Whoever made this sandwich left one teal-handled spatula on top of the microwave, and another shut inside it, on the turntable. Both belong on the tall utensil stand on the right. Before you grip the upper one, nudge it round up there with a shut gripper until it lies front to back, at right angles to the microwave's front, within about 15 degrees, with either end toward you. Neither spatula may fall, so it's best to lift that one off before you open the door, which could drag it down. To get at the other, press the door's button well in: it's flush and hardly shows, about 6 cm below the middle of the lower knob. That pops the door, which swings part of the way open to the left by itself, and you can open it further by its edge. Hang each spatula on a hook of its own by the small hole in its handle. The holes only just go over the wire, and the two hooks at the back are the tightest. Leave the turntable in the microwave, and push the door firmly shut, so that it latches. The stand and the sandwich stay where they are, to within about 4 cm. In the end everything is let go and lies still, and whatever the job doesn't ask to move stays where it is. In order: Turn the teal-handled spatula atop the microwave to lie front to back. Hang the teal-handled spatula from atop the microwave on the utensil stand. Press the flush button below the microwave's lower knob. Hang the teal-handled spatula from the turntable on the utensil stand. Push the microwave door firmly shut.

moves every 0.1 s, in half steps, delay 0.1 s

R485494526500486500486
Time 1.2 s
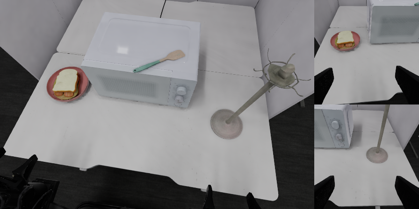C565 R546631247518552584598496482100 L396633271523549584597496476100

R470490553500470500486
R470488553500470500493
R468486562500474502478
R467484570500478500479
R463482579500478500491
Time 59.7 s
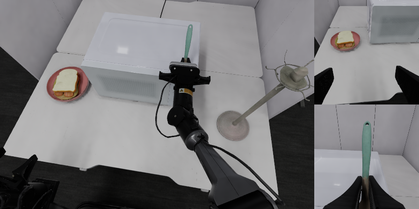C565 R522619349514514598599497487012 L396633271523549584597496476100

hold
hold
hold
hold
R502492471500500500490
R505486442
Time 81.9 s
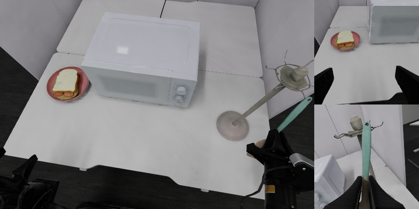C565 R578612281532517593589528464011 L396633271523549584597496476100

R500504500
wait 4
R502504502505500497490
R505508505509500494490
R507510507513498491490
R508510509513498491490
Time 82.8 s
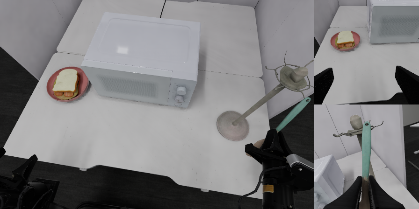C565 R578613282532514594590527465011 L396633271523549584597496476100

R506512511515498493490
R506512511515498493490
R506512511515498493490
R506510511513498493490
R506510511513498493490
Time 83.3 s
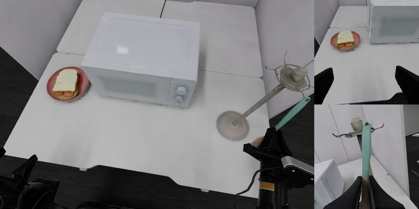C565 R579616284531503595592525469011 L396633271523549584597496476100

R506510511513498493490
R504508507509498494490
R500504502505498497490
hold
R496502501
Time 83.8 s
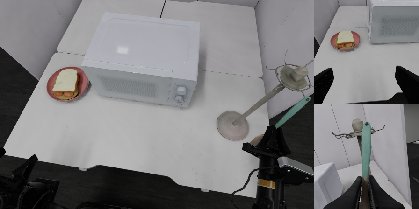C565 R581617286530496595593523471011 L396633271523549584597496476100

R496502501
R496502501
hold
hold
hold
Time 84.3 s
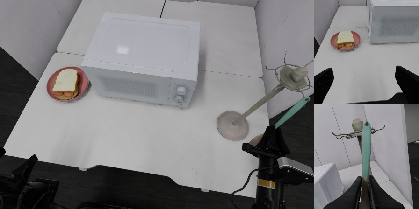C565 R580617286530495595593524472011 L396633271523549584597496476100

R498500500500498500509
hold
hold
hold
hold
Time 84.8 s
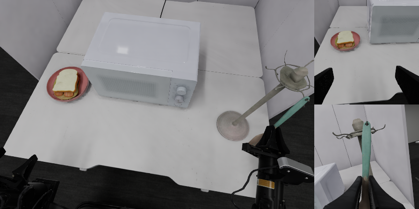C565 R580617286529495596593524473012 L396633271523549584597496476100

R507508505495498495500
R513512512490496492500
R518510517489492488500
R520512518487490486500
R522510520485490485500
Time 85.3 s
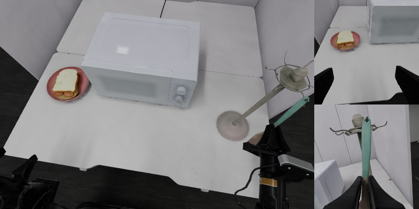C565 R582619288525498597595520475012 L396633271523549584597496476100

R524512520485492485500
R526512519485494485500
R526510519485494485500
R526508517485496485500
R526508515485498487500
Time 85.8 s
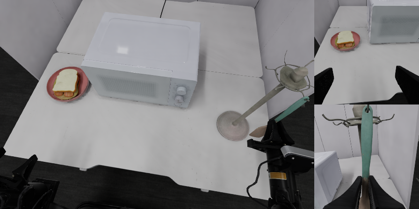C565 R585621292518505598598510482012 L396633271523549584597496476100

R523508514487498488500
R521506514488500490500
R521506514488500490500
R521506514488500490500
R517506513490500492500
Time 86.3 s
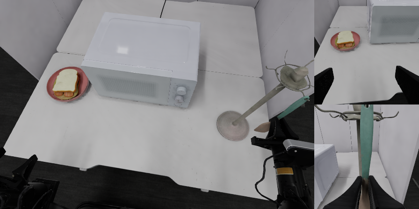C565 R588621295515510598599501484012 L396633271523549584597496476100

R514506507493502495500
R511504504495504497500
R509504502
R509504502
R509504502
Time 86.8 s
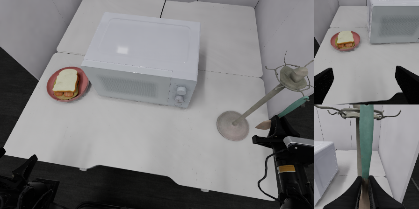C565 R589622296515512598599498485012 L396633271523549584597496476100

R508504500
R506502501
R504502499
hold
hold
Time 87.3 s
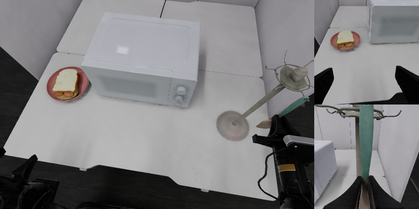C565 R589622296516513598599497485012 L396633271523549584597496476100

hold
R500500500500500500528
R500500500500500500528
R496494501502498500516
R490488502504496499500
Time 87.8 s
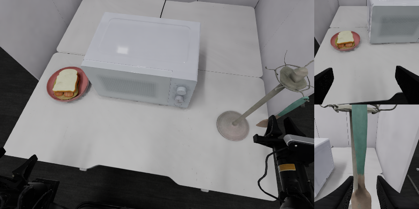C565 R591624296518516597598497482039 L396633271523549584597496476100

R485488475504504501500
R479488447505512503500
R457502450508518500495
R438516468512522498495
R452514483509518496500
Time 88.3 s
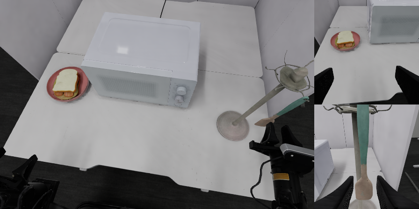C565 R586625290524514596597501475037 L396633271523549584597496476100

R457518499505514495493
R451522510501510496493
R449522512499506496500
R447526513495504497493
R444528515491500498494
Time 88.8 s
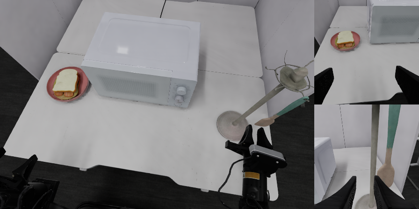C565 R574631291530513595595501470027 L396633271523549584597496476100

R448526515491498498500
R448530517487496498492
R445534519484492501492
R439542523482488502500
R458530517486492501500
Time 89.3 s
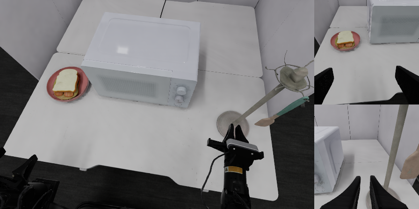C565 R561639295525522594597499475016 L396633271523549584597496476100

R462536522485488499500
R459542531485486499500
R449548541484480499500
R462526534491486498500
R465522540495484497494
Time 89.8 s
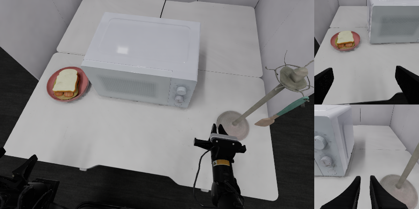C565 R551650299514537592599498486016 L396633271523549584597496476100

R462528544497482496494
R455536552497478496500
R464522542499482496500
R462522544502482498500
R457528550502480498500
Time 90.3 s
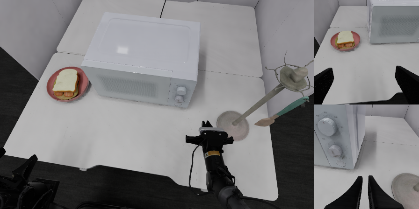C565 R544660306504544590600496497010 L396633271523549584597496476100

R448536555500476498500
R460522543502482500500
R460524543504482499500
R455530548504480501500
R450536553504478501500
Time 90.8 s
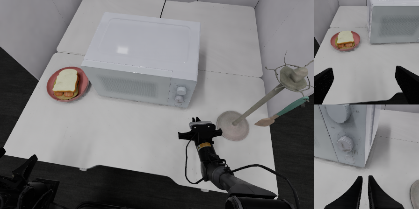C565 R536670314494548588600496509010 L396633271523549584597496476100

R458524543507482503500
R463518538509486502490
R468514535509488502490
R470510533509488502500
R473506530509488502500
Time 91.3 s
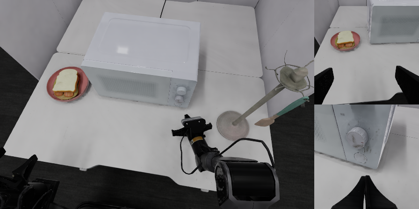C565 R529678320484548586598498519000 L396633271523549584597496476100

R475502528509490502500
R478500523509492502500
R482498520508494500500
R484498520506494501500
R484496522506494501500
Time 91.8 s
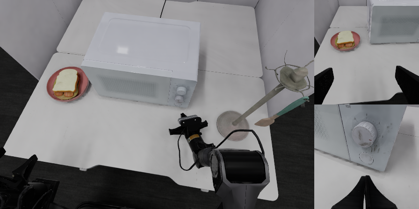C565 R526682323480547586597499523000 L396633271523549584597496476100

R484496522507494503500
R485494517508494500500
R488490513508494500500
R490486512508496500500
R492484512506496501500
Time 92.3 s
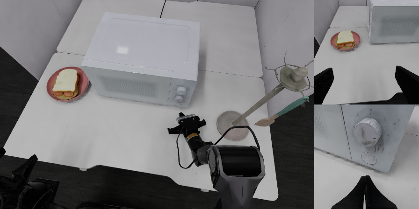C565 R524684325478547586597500525000 L396633271523549584597496476100

R494486511506498501500
R494486509506498501500
R495488507
R497492505
R499494504
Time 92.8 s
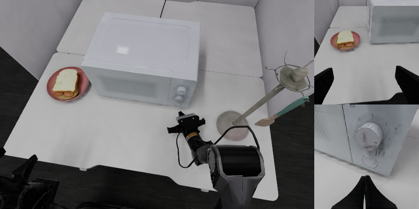C565 R524683326477545586597499526000 L396633271523549584597496476100

R498496502
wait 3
R501500506
R500500512
R500500512502500500500
R502506512
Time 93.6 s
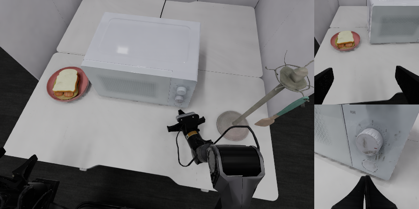C565 R523681328477543587596499526000 L396633271523549584597496476100

R502510512500500500500
R502510512
R503508514
R503508516500500502500
R505508513
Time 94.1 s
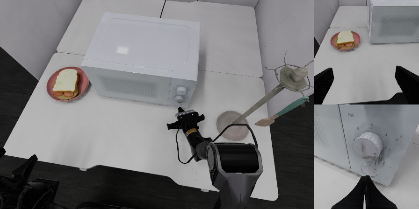C565 R523681331476541588596498527000 L396633271523549584597496476100

R504510511
R507508513500502502500
R509510513
R509510513
R507508515
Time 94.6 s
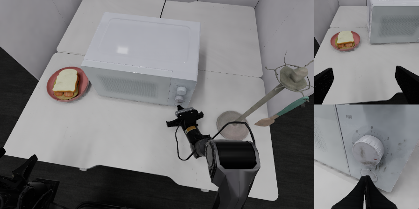C565 R522682333475540588596499528000 L396633271523549584597496476100

R509508513
R509512513500502500500
R507516513
R506516511
R507510513
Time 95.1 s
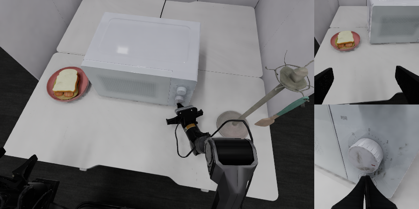C565 R522682337475539589596499528000 L396633271523549584597496476100

R505510513
R507508515
R506506519
R506504521
R506502521
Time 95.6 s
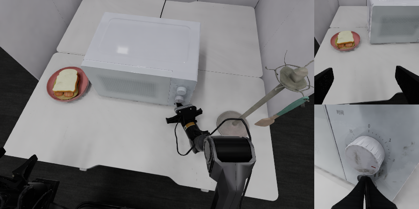C565 R522684338475540588596498528000 L396633271523549584597496476100

R507498523
R507496525
R507494523
R508490519505504503500
R508488517505504503500
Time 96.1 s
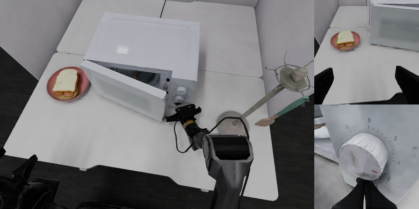C565 R521686340474542587596498529000 L396633271523549584597496476100

R507486515505504503500
R509486514507504503500
R509486514506504501500
R509486514506504501500
R509486513506504501500
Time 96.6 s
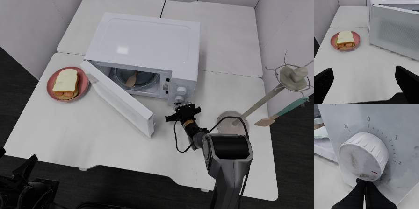C565 R521686341474541587596499529000 L396633271523549584597496476100

R508486511504504501500
R508486511504504501500
R508486511504504501500
R508486511
R508486511504504501500
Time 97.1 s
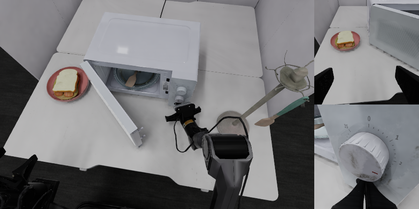C565 R521686341474541587596499529000 L396633271523549584597496476100

R508486511504504501500
R508486511504502501500
R508486511504504501500
R508486511504504501500
R508486511504502501500
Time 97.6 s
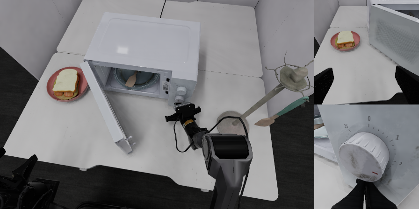C565 R521686341474542587596499529000 L396633271523549584597496476100

R508486511504504501500
R508486511504504501500
R508486511504504501500
R508486511504504501500
R508486511504504501500
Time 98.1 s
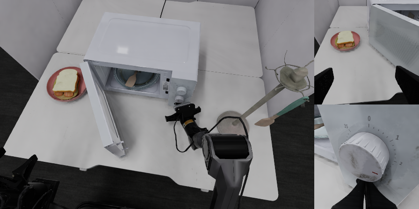C565 R521686341474542587596499529000 L396633271523549584597496476100

R508486511504504501500
R508486511504504501500
R508486511504504501500
R508486511504504501500
R508486511504504501500
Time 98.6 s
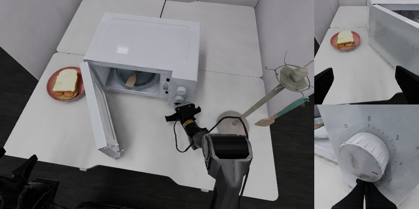C565 R521686341474542587596499529000 L396633271523549584597496476100

R508486511504504501500
R508486511504502501500
R508486511504504501500
R508486511504504501500
R508486509504504501500
R503476483502502500500
R497464456498500498500
